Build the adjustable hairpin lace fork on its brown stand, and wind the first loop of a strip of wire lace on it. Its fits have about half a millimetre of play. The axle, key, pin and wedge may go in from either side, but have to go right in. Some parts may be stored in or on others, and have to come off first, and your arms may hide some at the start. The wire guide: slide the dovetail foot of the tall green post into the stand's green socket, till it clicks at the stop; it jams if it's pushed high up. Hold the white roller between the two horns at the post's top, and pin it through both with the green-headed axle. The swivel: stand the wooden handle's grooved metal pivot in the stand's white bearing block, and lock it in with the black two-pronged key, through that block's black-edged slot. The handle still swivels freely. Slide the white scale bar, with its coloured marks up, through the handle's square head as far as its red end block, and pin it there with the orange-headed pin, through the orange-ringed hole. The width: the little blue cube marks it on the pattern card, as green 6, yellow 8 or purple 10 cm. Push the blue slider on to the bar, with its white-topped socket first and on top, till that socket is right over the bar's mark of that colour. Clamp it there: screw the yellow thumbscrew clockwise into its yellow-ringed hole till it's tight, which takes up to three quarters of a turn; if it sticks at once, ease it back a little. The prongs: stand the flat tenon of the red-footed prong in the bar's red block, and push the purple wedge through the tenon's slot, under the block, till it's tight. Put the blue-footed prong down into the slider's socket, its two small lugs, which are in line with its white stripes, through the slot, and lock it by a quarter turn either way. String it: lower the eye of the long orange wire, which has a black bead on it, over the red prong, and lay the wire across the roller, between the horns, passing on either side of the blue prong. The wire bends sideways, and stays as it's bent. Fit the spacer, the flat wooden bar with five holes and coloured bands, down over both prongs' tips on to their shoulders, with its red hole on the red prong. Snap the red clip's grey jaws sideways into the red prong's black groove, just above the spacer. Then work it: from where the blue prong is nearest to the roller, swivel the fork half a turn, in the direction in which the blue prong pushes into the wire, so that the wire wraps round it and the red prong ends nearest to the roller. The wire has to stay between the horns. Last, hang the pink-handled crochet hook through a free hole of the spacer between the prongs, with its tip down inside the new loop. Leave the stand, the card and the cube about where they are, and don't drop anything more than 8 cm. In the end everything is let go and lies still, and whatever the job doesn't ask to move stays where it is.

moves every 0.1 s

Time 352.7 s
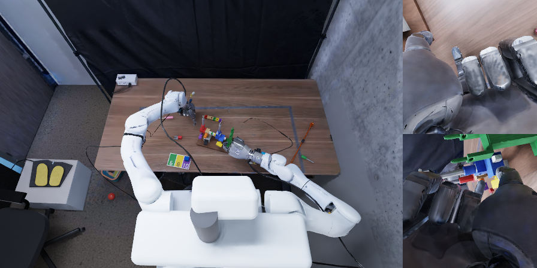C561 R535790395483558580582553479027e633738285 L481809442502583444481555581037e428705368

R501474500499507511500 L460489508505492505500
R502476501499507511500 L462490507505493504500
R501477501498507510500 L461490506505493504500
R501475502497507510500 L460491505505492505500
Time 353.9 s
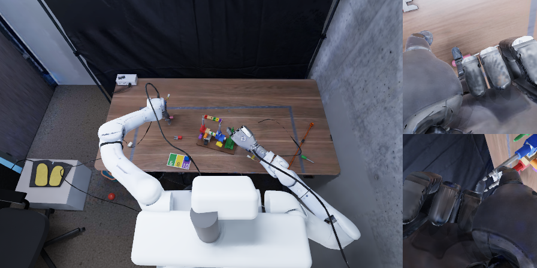C561 R536761398482564575545573448027e629741274 L439805442499591459448535578037e406699356

R501474505493507508500 L461494498505492505500
R500473505494506508500 L463495497505493504500
R501473507494507507500 L462495496505492504500
R502473508493507507500 L461496494504492505500
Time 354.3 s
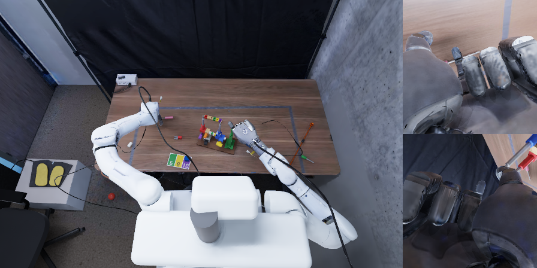C561 R536752400482570569531570436027e628744275 L426804440497593464439527575037e401699351

R500473507493506507500 L463496494504492504500
R501480512493506507500 L464497493504492504500
R501486516492506507500 L462498491505492505500
R501491516492505506500 L464499490504493505500e487506483
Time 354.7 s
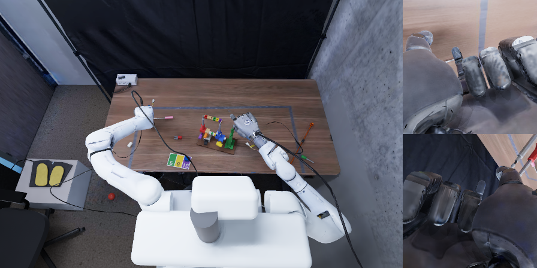C561 R537747405480577561519564426027e626747281 L412804437494595469431518570037e397699346

R500502512492505506500 L464501487503492504500
R500515509491506506500 L464502486504491504500
R499521506490505506500 L465503486504492504500
R498522505489505505500 L467503484504493504500
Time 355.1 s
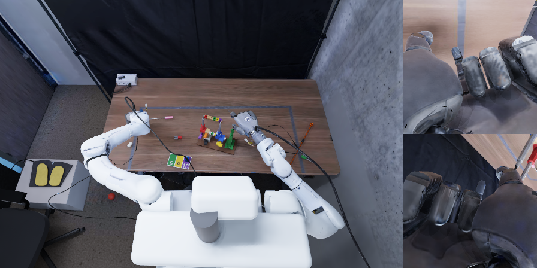C561 R537752408479583552508555417027e623752286 L400805432491596473423510563037e393702340

R499523505489505505500 L466503482504492504500
R498521504490504505500 L467504482504492504500
R498522503489505504500 L469506480504492504500
R498522503488505504500 L470507477504492505500
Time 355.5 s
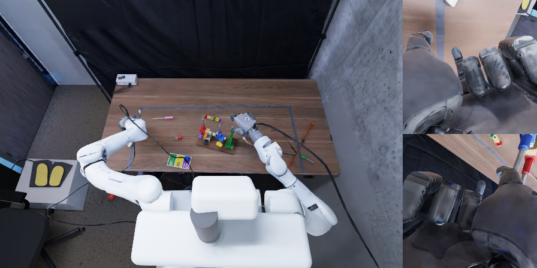C561 R538760409477588542500543410027e620756289 L390807426488597477418503557037e390704335

R497520503489504504500e493507514 L473508476503492505500
R497524504487505504500 L478515474502493504500
R497527503485505504500 L484520475503494503500
R496518502490503503500 L489518480501496502500
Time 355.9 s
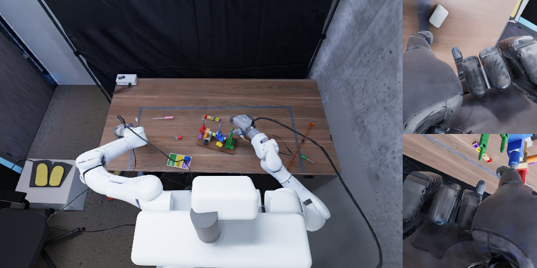C561 R537771410474593525491524403027e616759296 L381813416484597480413495549037e388709330

R496516503491503502500 L493510489e500500500
R496518502489503502500 L496500498e501495503
R496518502490503502500 L497494505
R497511503494502502500 L498492508
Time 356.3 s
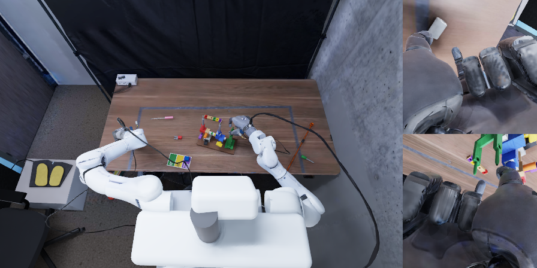C561 R536777411473595514487511401027e612761301 L380815414484596479412495548037e388709330

R495508502496501501500 L498496504
R494506501497501501500 L498497503
R492505501 L498498502
R493506501498501500500 L499498501e501493505
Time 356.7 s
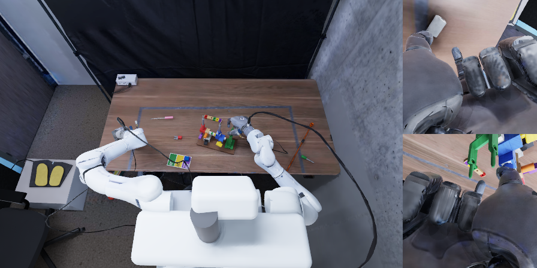C561 R533780411472595511486507401027e610763303 L380815414484597480412495548037e388708330

R494506501 L499498501e501492505
R493505501498500500500 L499496504
R494505501498500501500 L500497504
R496503501 L501502498
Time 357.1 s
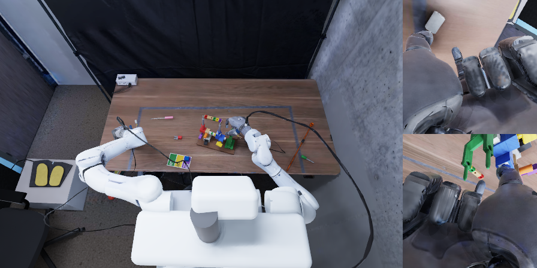C561 R531782412472596509485505401027e609763305 L380813415484597480412495548037e389707331

L500503497
hold
hold
hold
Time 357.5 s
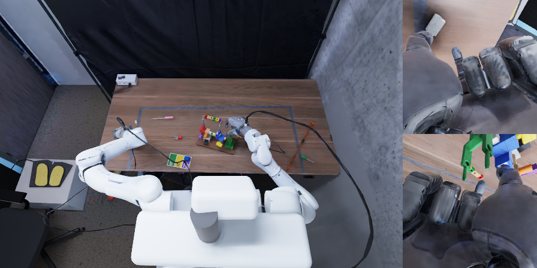C561 R531782412472595509485505401027e608764305 L380814415484597480412495548037e389707331

hold
hold
R491501501499501500500 L500511499500500500495
R484502503499502500500 L500519498500500500495
R482503501 L501520496
